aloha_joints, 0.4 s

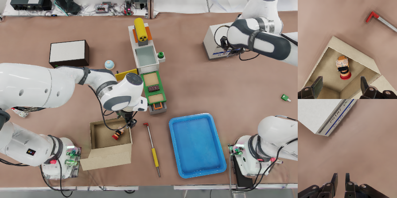R joints -32 -13 46 -134 10 125 47, 468 -392 254, 0 0 -100, -61 -79 0, 15. L joints -24 4 -42 -140 -6 124 -15, 131 164 124, -27 24 -93, -72 -70 3, 68. Camera -86 18 1053, 35 1 -94, -1 -100 -1
[-0.423, 0.075, -0.729, -2.444, -0.104, 2.163, -0.270, 0.81, -0.561, -0.225, 0.806, -2.332, 0.182, 2.186, 0.819, 0.18]

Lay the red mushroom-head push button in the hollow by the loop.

[-0.432, -0.056, -0.768, -2.671, -0.262, 2.366, -0.338, 0.81, -0.561, -0.225, 0.806, -2.332, 0.182, 2.186, 0.819, 0.17]
